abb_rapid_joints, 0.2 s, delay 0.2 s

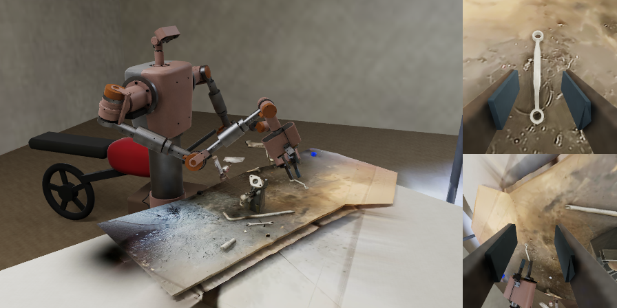R joints 158 -98 -108 -61 24 101 79, 627 -66 234, 36 29 -89, -68 -57 -46, 38. L joints -104 -71 125 -104 -22 64 -3, 579 259 38, 52 -37 -77, -59 -81 0, 42. Camera 941 -1679 865, -32 88 -34, 94 34 0
T_ROB_R: MoveAbsJ [157.8,-98.1,-108.4,-61.4,24.0,100.9,78.5], vmax, fine, tool0;
T_ROB_R: g_MoveTo 37.8;
T_ROB_L: MoveAbsJ [-103.5,-71.2,124.9,-104.1,-21.9,64.2,-2.6], vmax, fine, tool0;
T_ROB_L: g_MoveTo 41.7;

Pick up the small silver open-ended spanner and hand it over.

T_ROB_R: MoveAbsJ [158.0,-98.1,-108.2,-60.9,24.1,101.0,77.8], vmax, fine, tool0;
T_ROB_L: MoveAbsJ [-103.6,-71.3,125.0,-104.4,-21.4,64.7,-3.1], vmax, fine, tool0;
T_ROB_L: g_MoveTo 42.0;
